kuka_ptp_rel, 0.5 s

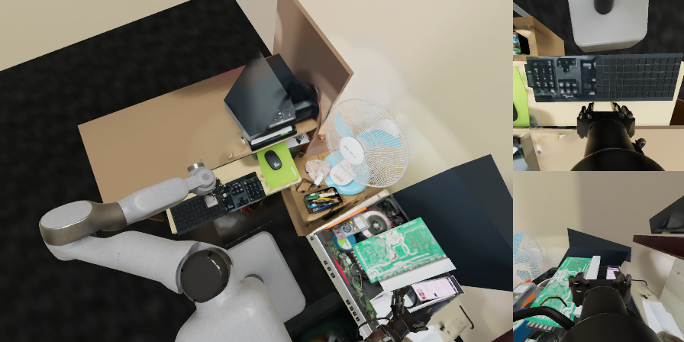R joints -77 80 33 117 7 -24 -6, 538 -220 141, 96 11 -24, 12 -99 2, 88. L joints 145 -49 -76 -124 40 -5 58, 52 513 -13, 1 15 -99, -100 8 0, 50. Camera 125 219 1022, 13 25 -96, 89 -46 0

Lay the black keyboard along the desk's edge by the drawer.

L: PTP_REL {A1 0.35, A2 -0.63, A3 0.50, A4 -1.99, A5 0.63, A6 1.13, A7 0.52}
L: GRIP(49.6)
